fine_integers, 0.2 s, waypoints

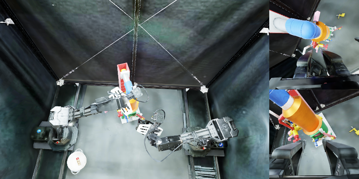R 63 -68 281, 73 31 -61, -3 -88 -48, 35. L 154 59 352, 44 -3 -90, -75 -56 -35, 26. Camera -207 7 1226, 44 -2 -90, 4 -100 4
6290,-6841,28053,-24629,3061,-10476,3481,15405,5923,35175,-25469,13666,-6176,2614

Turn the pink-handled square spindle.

6387,-8380,29977,-25051,4282,-8341,3436,15502,6105,35275,-25501,13639,-6184,2626
